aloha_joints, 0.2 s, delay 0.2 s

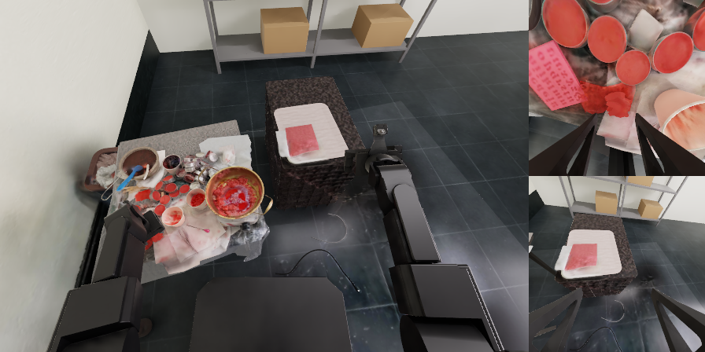R joints -5 10 0 -86 -1 1 34, 603 -280 210, 83 -9 -54, -1 -99 15, 99. L joints 1 -12 13 68 19 22 -71, 399 383 30, 0 0 -100, 65 -76 0, 54. Torso joints 80. Base. Camera 219 24 730, 50 0 -87, 0 -100 0
[0.025, -0.207, 0.231, 1.185, 0.337, 0.389, -1.236, 0.54, -0.089, 0.168, -0.007, -1.498, -0.017, 0.016, 0.599, 0.99, 0.080, 0.000, 0.000, 0.000]

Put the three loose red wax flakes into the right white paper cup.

[0.037, -0.209, 0.232, 1.153, 0.342, 0.381, -1.219, 0.55, -0.089, 0.168, -0.007, -1.498, -0.017, 0.016, 0.599, 0.99, 0.080, 0.000, 0.000, 0.000]
